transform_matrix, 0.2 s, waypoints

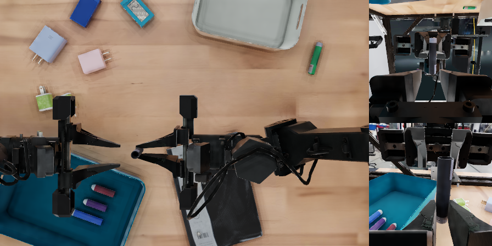R -72 59 137, 1 100 -8, 100 -1 5, 11. L -76 105 172, -3 -100 -8, 100 -3 2, 27. Camera 4 -3 858, -4 -1 -100, -1 -100 1
right matrix: -0.049 0.999 0.013 -0.072 0.076 -0.009 0.997 0.059 0.996 0.049 -0.075 0.137; gripper: 0.011
left matrix: 0.023 0.999 -0.029 -0.076 0.084 -0.031 -0.996 0.105 -0.996 0.020 -0.085 0.172; gripper: 0.027

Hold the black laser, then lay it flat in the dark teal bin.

right matrix: -0.001 1.000 0.011 -0.074 0.025 -0.011 1.000 0.067 1.000 0.001 -0.025 0.138; gripper: 0.000
left matrix: 0.002 1.000 -0.016 -0.074 0.027 -0.016 -1.000 0.099 -1.000 0.002 -0.027 0.172; gripper: 0.028
